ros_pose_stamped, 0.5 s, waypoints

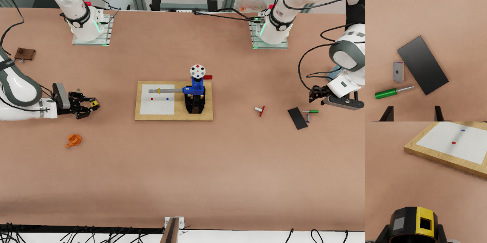R 460 -409 58, -37 68 -63, 88 48 1, 54. L 463 623 133, 0 -1 -100, -25 -97 1, 50. Camera 840 27 936, -32 0 -95, -1 100 0
right_pose: {position: {x: 0.4598, y: -0.4090, z: 0.0585}, orientation: {x: -0.460, y: -0.778, z: -0.221, w: 0.366}}
right_gripper: {position: 0.0536}
left_pose: {position: {x: 0.4627, y: 0.6228, z: 0.1332}, orientation: {x: 0.992, y: -0.124, z: 0.003, w: 0.004}}
left_gripper: {position: 0.0498}

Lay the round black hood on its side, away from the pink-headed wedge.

right_pose: {position: {x: 0.4599, y: -0.4104, z: 0.0382}, orientation: {x: -0.461, y: -0.780, z: -0.218, w: 0.364}}
right_gripper: {position: 0.0140}
left_pose: {position: {x: 0.4627, y: 0.6227, z: 0.1331}, orientation: {x: 0.992, y: -0.124, z: 0.003, w: 0.004}}
left_gripper: {position: 0.0497}
